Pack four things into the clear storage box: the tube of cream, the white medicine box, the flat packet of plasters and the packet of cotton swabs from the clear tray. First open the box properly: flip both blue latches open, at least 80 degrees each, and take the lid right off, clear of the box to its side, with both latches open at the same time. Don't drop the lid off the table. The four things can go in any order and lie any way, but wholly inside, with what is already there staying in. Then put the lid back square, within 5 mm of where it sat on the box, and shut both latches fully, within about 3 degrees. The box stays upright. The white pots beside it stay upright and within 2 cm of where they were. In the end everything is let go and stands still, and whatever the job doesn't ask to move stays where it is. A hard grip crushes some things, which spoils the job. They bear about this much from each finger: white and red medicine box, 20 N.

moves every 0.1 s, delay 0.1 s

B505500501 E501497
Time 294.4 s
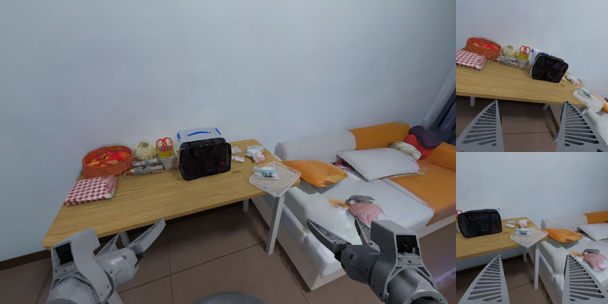C530 R574603336501536593600498499119e552562174 L443609334500540592593467515119e460561173 E500530

B510499504
B515498505
B519498505
B520497506
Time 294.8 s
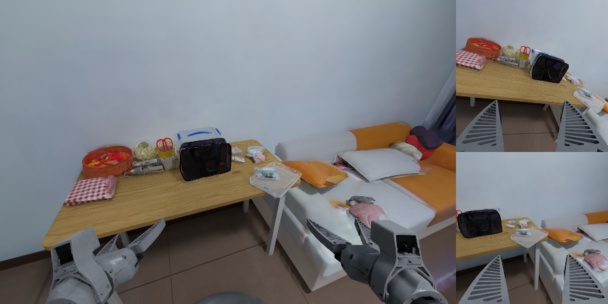C530 R572608337501536593600498500119e551568174 L441614333499540592593467515119e459566172 E500530

B521496506
B521496506
B522496507
B522496507
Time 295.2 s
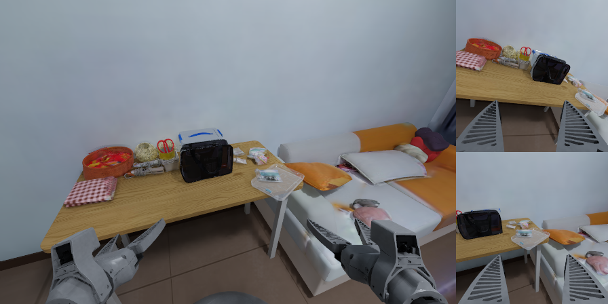C530 R577604338503536593600498498119e552564176 L445610338501540592593467513119e460562176 E500530

B522496507
B522495507
B521495506
B521495506
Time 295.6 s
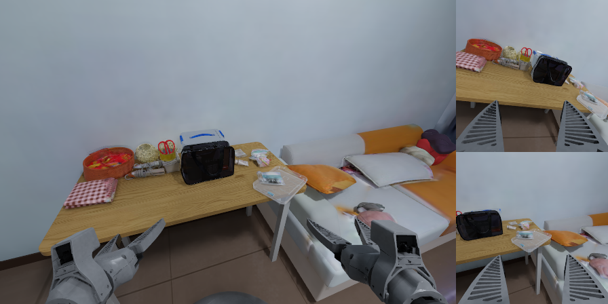C529 R572604339501536593600498499119e549563176 L441609337500540592593467514119e457562175 E500530

B521495506
B522495506
B522496507
B522496507
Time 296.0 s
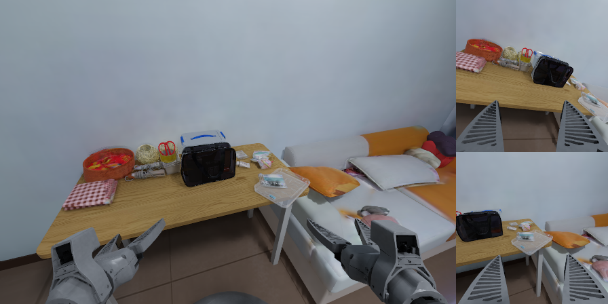C530 R573604337502536593600498499119e550564174 L441610334500540592593467514119e458562173 E500530

B522496507
B522495506
B521495506
B521495506
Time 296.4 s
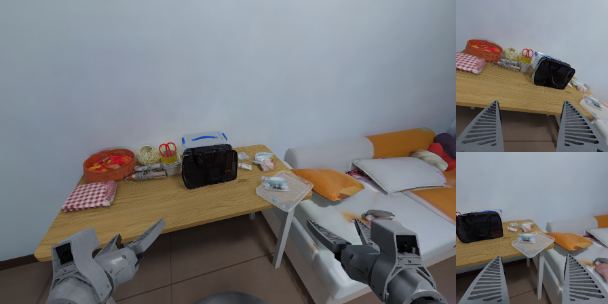C530 R570606338501536593600498500119e548566176 L438612335500540592593467515119e456564174 E500530

B521495507
B521496507
B522496506
B522496506
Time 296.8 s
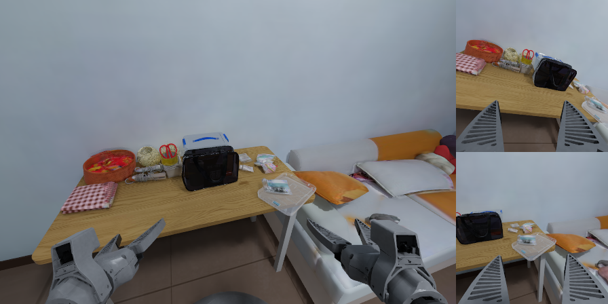C530 R573603339502536593600498499119e550563177 L441609337500540592593467514119e458561176 E500530

B522495506
B522495507
B522495507
B521495506
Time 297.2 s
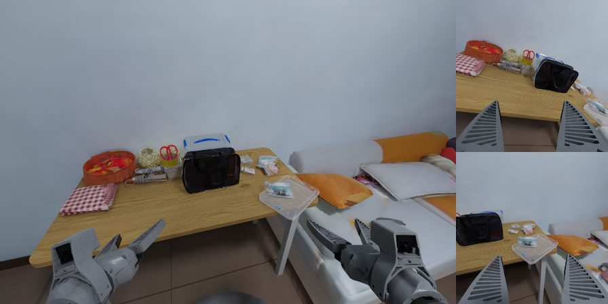C530 R571606341502536593600498499119e547565178 L440611339501540592593467514119e455564178 E500530

B521495506
B521495506
B521496507
B522496507
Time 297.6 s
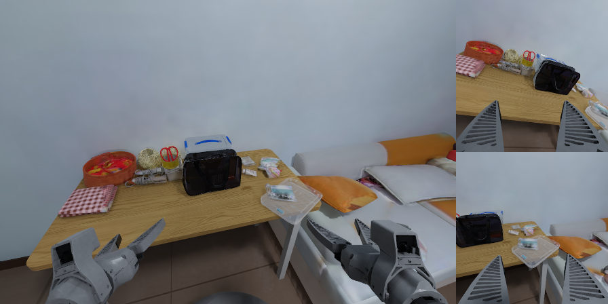C530 R573603338501536593600498500119e551563176 L441609335500540592593467515119e459561174 E500530

B522496507
B522495506
B522495506
B521495506
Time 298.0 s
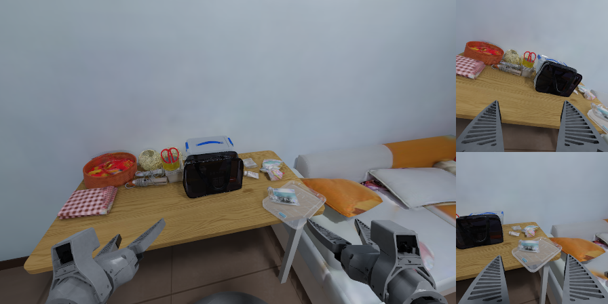C529 R576602335502536593600498499119e553562172 L445608333500540592593467514119e461560171 E500530

B521495506
B521496507
B521496507
B522496507
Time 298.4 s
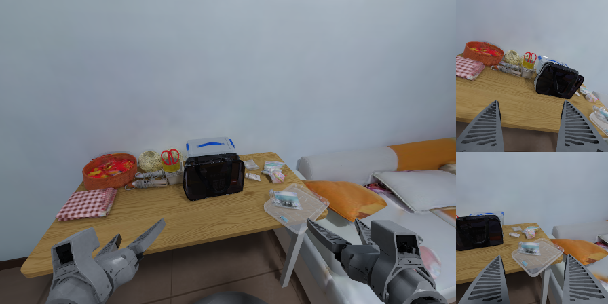C530 R573605337502536593600498499119e550565175 L441611335500540592593467514119e458563174 E500530

B522496506
B522495506
B522495506
B521495507
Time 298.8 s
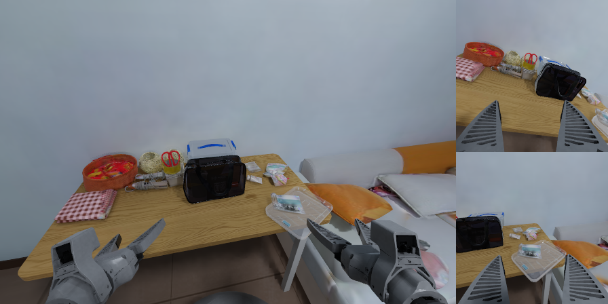C530 R571603338501536593600498499119e548563176 L440609336500540592593467515119e457562174 E500530

B521496507
B521496506
B521496506
B521496506
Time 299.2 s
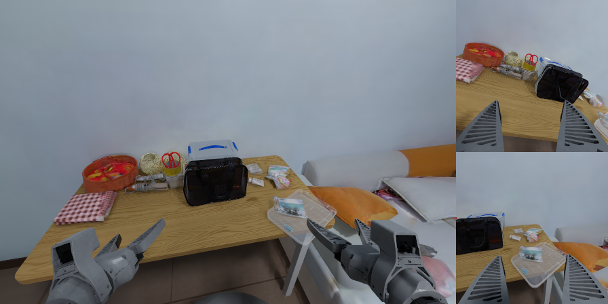C530 R570606338501536593600498499119e548566175 L439612335500540592593467515119e456564174 E500530

B522496507
B522496507
B522496507
B522496506
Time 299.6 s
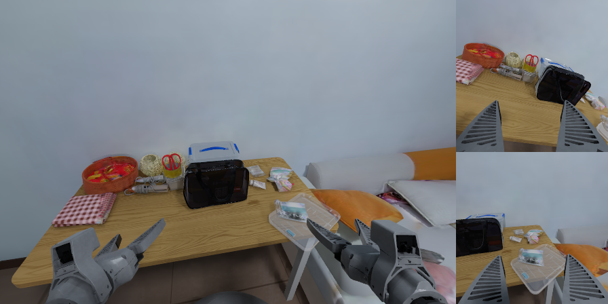C530 R572605341502536593600498499119e549564179 L441611340500540592593467514119e457563178 E500530

B521496506
B521496506
B521497507
B521497507
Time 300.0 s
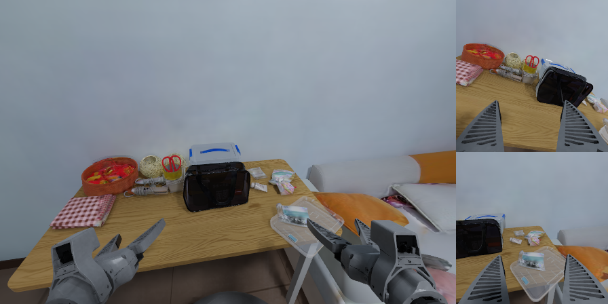C530 R573606339500536593600498500119e553565176 L442611335499540592593467516119e461564174 E500530

B522497507
B522497506
B522497506
B522497506
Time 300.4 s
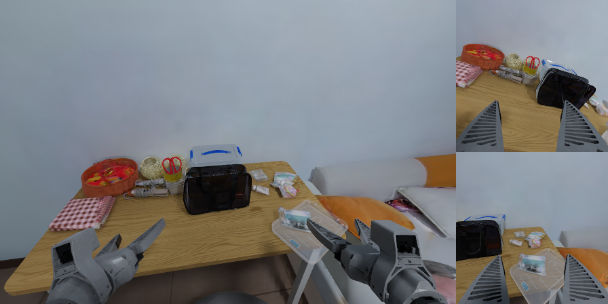C529 R570602336502536593600498499119e546562174 L438608335501540592593467514119e454560173 E500530

B522498506
B522498507
B522498507
B522499507
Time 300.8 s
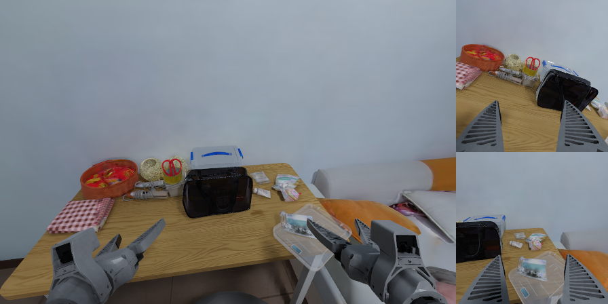C529 R571604338502536593600498499119e548564176 L440610337501540592593467514119e456562175 E500530

B522499506
B522499506
B522499506
B522499506
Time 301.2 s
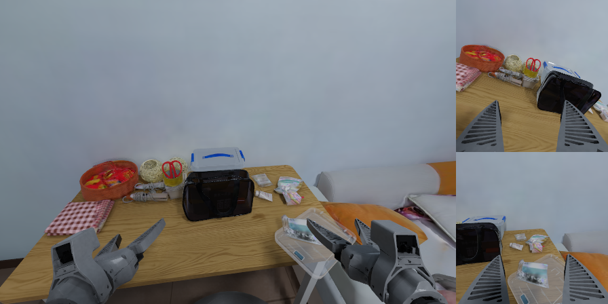C529 R572603340501536593600498500119e551563178 L441609337499540592593467515119e459561176 E500530

B522499507
B522499507
B522499507
B522499506
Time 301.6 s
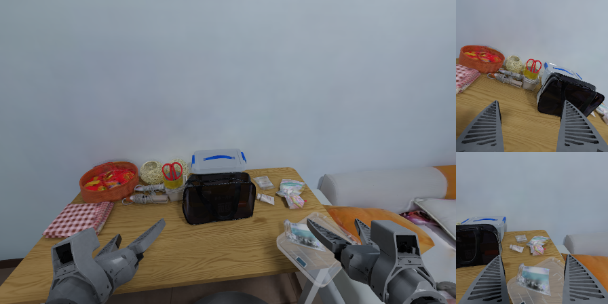C529 R574603339502536593600498499119e552563176 L443609337500540592593467514119e460562175 E500530

B522498506
B522498506
B522498506
B522499507
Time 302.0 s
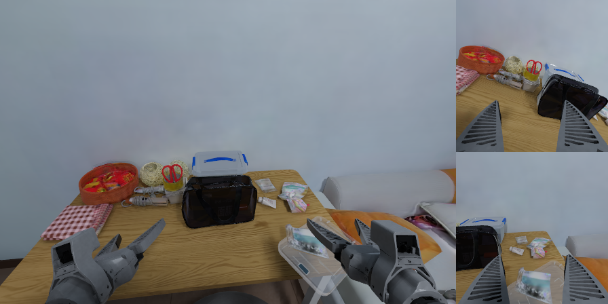C529 R573604339501536593600498500119e552563176 L442610336499540592593467515119e460562175 E500530

B522499507
B522499507
B522499506
B522499506
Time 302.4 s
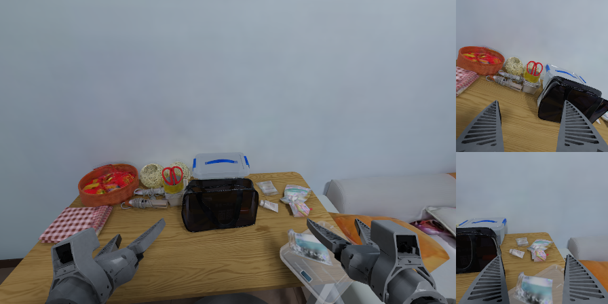C530 R573604338501536593600498500119e551564176 L442610335499540592593467515119e459562174 E500530

B522499506
B522499507
B522499507
B522499507
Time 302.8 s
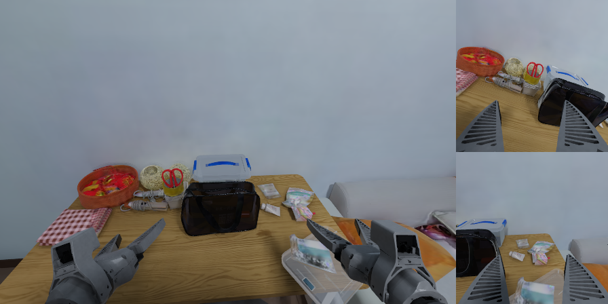C530 R572607341502536593600498499119e548566179 L440612339500540592593467514119e457565178 E500530

B522499506
B522498506
B522498506
B522498506
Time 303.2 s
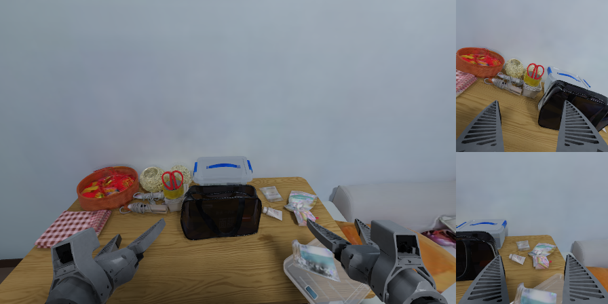C529 R575603341501536593600498500119e553563179 L443609338499540592593467515119e462561177 E500530

B522499507
B522499507
B522499507
B522499506
